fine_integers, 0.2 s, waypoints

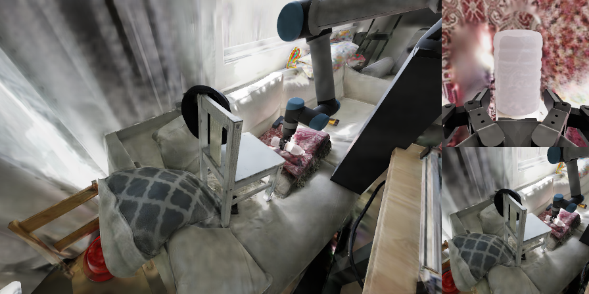R 356 46 146, 1 -11 -99, 1 -99 11, 73. Camera 123 820 822, 52 -51 -68, -74 -67 -6
35571,4604,14561,30320,92,150,7303

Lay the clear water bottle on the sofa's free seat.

35293,4491,13853,30320,91,73,7316
